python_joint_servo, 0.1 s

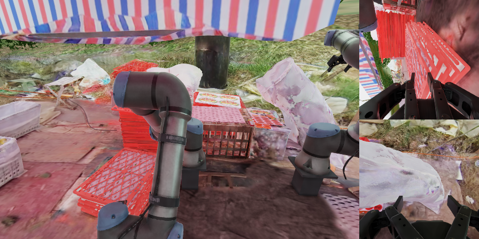R joints -110 -66 -105 -70 100 -18, 372 -537 618, 50 0 -87, 0 -100 0, 87. L joints 84 -137 -95 -112 71 264, -321 566 170, 93 24 -27, -26 -7 -96, 28. Camera -866 293 791, 92 8 -39, 9 -100 0
right.servo_j([-1.919, -1.155, -1.839, -1.222, 1.746, -0.310])
right.gripper.move(0.087)
left.servo_j([1.468, -2.391, -1.650, -1.955, 1.234, 4.602])
left.gripper.move(0.028)

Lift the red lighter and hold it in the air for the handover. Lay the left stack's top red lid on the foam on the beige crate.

left.servo_j([1.477, -2.384, -1.618, -1.994, 1.242, 4.604])
left.gripper.move(0.036)
